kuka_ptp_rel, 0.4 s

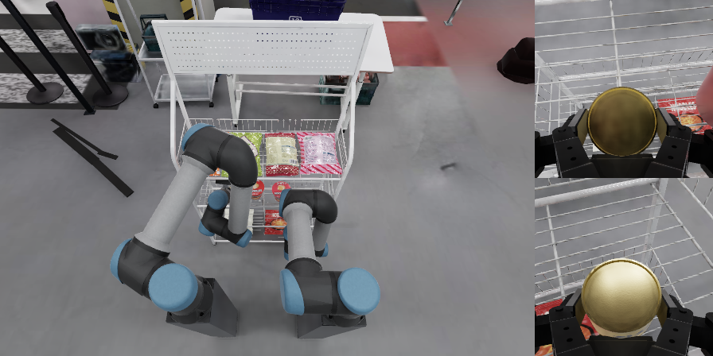R joints -181 27 72 -234 -104 14, 549 -182 -505, 67 -25 -70, -34 -94 0, 59. L joints -207 -17 124 -230 -78 -18, 533 188 -219, 57 -5 -82, -9 -100 0, 59. Camera -150 -9 1033, 53 1 -85, 2 -100 0

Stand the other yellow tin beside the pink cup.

R: PTP_REL {A1 0.00, A2 0.00, A3 -0.12, A4 0.09, A5 -0.02, A6 0.00}
R: GRIP(18.4)
L: PTP_REL {A1 -0.07, A2 0.02, A3 -0.10, A4 0.00, A5 0.10, A6 -0.18}
L: GRIP(74.4)
